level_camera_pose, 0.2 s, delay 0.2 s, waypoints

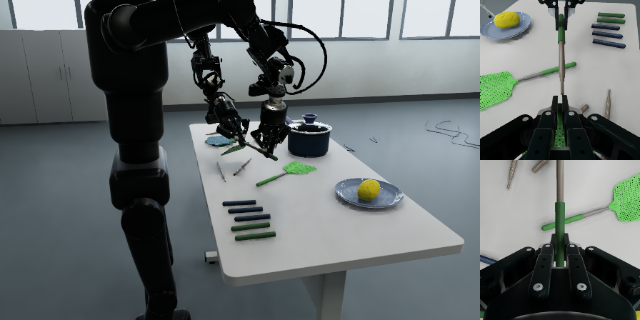R 86 395 1140, -7 96 26, 87 -7 49, 13. L 8 409 1288, 43 60 -68, -87 7 -49, 8. Camera 509, 0 35 94, 100 0 0
R522599535493596526587493549013 L502602572543560432413507451008

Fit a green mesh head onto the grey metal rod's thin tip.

R522599535493596526587493549000 L502602569543559432413507451000
